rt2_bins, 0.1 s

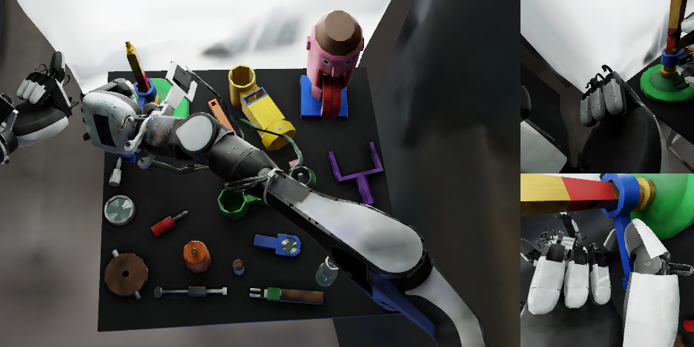R 582 180 74, 26 -2 -97, -13 -99 -1, 10, tips 43 84 58, 44 49 63, 24 70 -1, 38 69 -17, 50 68 -32. L 660 358 131, 96 21 21, 29 -71 -64, 97, tips 19 -127 78, 16 -4 80, 20 -72 15, 37 -71 4, 53 -69 -8. Camera 150 -3 854, 37 -2 -93, -3 -100 0

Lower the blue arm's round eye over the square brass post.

0 128 128 127 130 135 128 255 128 128 128 128 128 128 128 128 128 128 128 128 128 128 128 128 128 128 128 128 128 0 128 128 128 128 128 128 128 128 128 128 128 128 128 128 128
